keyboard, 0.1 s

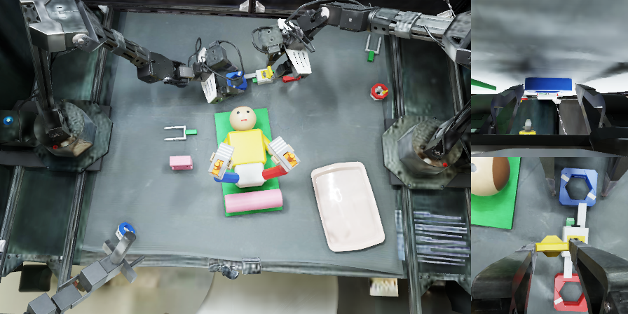R 105 808 465, -49 86 -13, -28 -1 96, 29. L 16 895 487, 85 50 18, -22 1 98, 70. Camera 909, 1 96 28, 100 -1 0

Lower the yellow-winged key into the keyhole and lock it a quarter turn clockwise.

R> a1 f3 w6 e1 x29 L> s1
